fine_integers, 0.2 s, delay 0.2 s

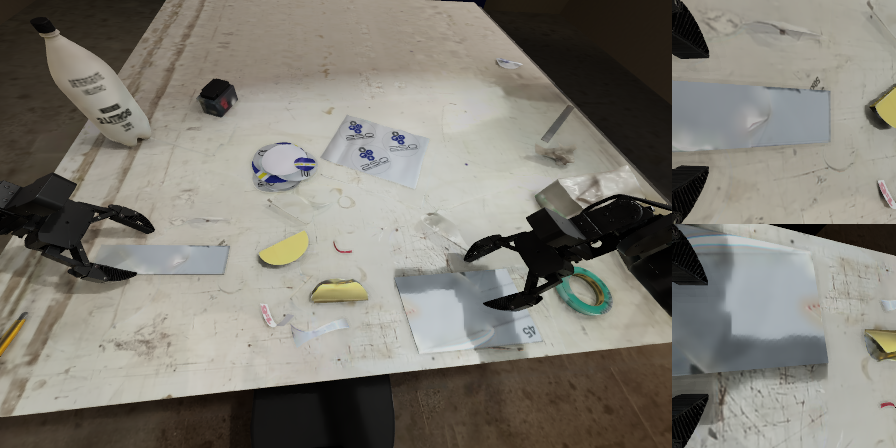R 288 -323 33, -10 51 -86, 99 3 -10, 93. L 381 382 29, -1 -50 -87, -100 3 0, 92. Camera 161 15 520, 50 -8 -86, -6 -100 6
28810,-32285,3261,-18799,-18827,-4089,9254,38056,38206,2927,18930,-19528,5105,9209

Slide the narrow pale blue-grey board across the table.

28650,-32482,3088,-18749,-18965,-3974,9246,37873,38209,2620,18944,-19554,5106,9248
